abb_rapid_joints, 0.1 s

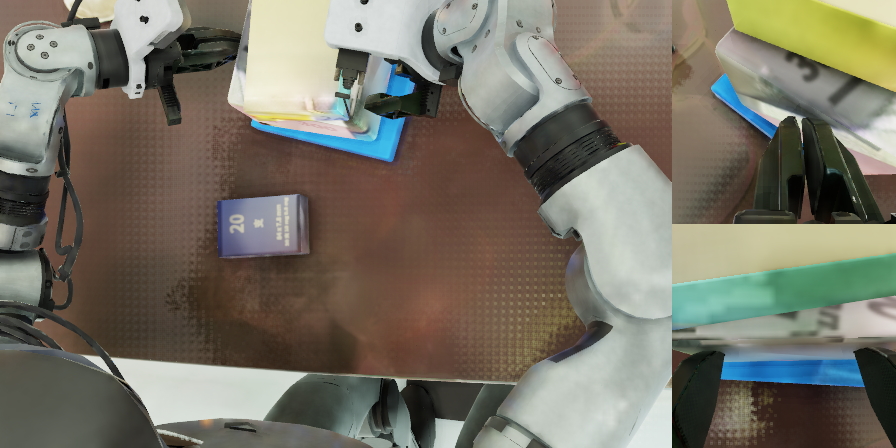R joints -79 -43 54 22 35 29 59, 347 -27 86, 9 68 -73, 99 -16 -2, 70. L joints -62 52 -28 16 -24 39 -63, 363 109 93, 29 -70 -66, -91 -41 3, 3. Camera 149 -198 721, 8 30 -95, 7 -95 -30
T_ROB_R: MoveAbsJ [-78.5,-42.7,53.7,22.2,34.8,28.8,58.6], vmax, fine, tool0;
T_ROB_R: g_MoveTo 70.3;
T_ROB_L: MoveAbsJ [-61.5,51.5,-28.1,16.2,-24.1,39.3,-62.7], vmax, fine, tool0;
T_ROB_L: g_MoveTo 2.9;

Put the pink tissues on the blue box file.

T_ROB_R: MoveAbsJ [-80.0,-41.5,53.2,24.2,34.4,26.7,59.7], vmax, fine, tool0;
T_ROB_R: g_MoveTo 69.1;
T_ROB_L: MoveAbsJ [-63.2,49.6,-29.1,17.0,-23.4,38.0,-63.2], vmax, fine, tool0;
T_ROB_L: g_MoveTo 3.8;
